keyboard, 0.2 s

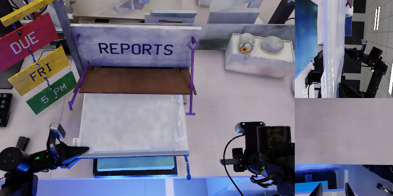R 287 689 207, 0 92 40, 100 -2 5, 24. L -161 712 228, 96 -1 27, -2 -100 4, 7. Camera 899, 2 87 50, 100 -3 0

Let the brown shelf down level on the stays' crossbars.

R> x1 L> s1 x7
